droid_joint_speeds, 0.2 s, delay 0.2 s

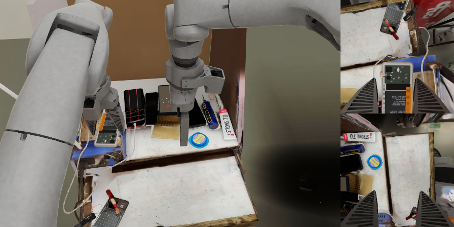R joints 40 -8 -125 -85 -107 52 -51, 495 1 251, 0 3 -100, -100 0 0, 94. L joints -34 -14 -161 -55 6 -64 28, 564 231 179, -1 0 -100, 10 100 0, 83. Camera -64 49 906, 69 -2 -73, -5 -100 -2

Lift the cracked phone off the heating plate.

[0.00, 0.00, 0.00, 0.00, 0.00, 0.00, 0.00, 0.20, 0.01, -0.01, 0.00, -0.03, -0.03, 0.04, -0.02, 0.30]
